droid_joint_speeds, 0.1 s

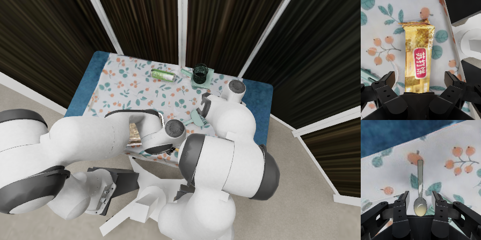R joints 1 21 -6 -131 4 152 54, 526 -299 52, -1 0 -100, -96 29 1, 40. L joints -25 10 -24 -145 9 153 8, 293 -102 80, -1 0 -100, -94 33 1, 85. Camera 151 -162 1025, 28 7 -96, 24 -97 0

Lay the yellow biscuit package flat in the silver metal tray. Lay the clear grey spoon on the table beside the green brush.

[0.00, 0.00, 0.00, 0.00, 0.00, 0.00, 0.00, 0.53, -0.01, 0.01, 0.01, 0.01, 0.01, 0.00, -0.01, 0.00]
